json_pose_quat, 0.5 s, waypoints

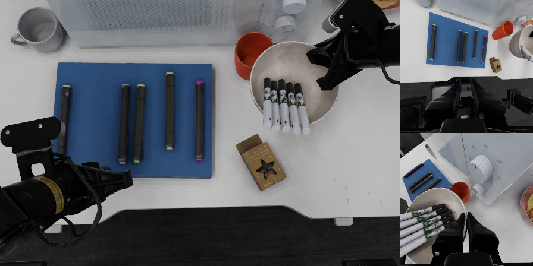R 382 -210 149, 26 54 -80, 74 -64 -19, 6. L 173 137 212, 31 -26 -92, 9 -95 30, 21. Camera 84 -9 856, 23 0 -97, -2 -100 0
{"right": {"position": [0.382, -0.210, 0.149], "rotation": [0.210, -0.874, -0.367, -0.238], "gripper": 0.006}, "left": {"position": [0.173, 0.137, 0.212], "rotation": [0.143, 0.976, 0.066, 0.148], "gripper": 0.021}}

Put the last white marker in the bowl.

{"right": {"position": [0.391, -0.271, 0.107], "rotation": [0.210, -0.896, -0.315, -0.230], "gripper": 0.000}, "left": {"position": [0.173, 0.137, 0.211], "rotation": [0.142, 0.976, 0.069, 0.149]}}
